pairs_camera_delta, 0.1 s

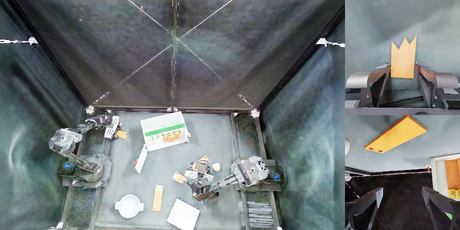R 157 282 1145, 15 -58 80, -98 -20 3, 60. L -354 124 1312, 20 48 85, -24 87 -44, 43. Camera 1242, 2 -46 -89

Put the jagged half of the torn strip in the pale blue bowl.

R: position x=+37 y=+18 z=+10 rotation rx=-1.3 ry=+4.2 rz=+5.7 grip=+1 | L: position x=+0 y=+0 z=+0 rotation rx=+0.0 ry=+0.1 rz=+0.1 grip=-17
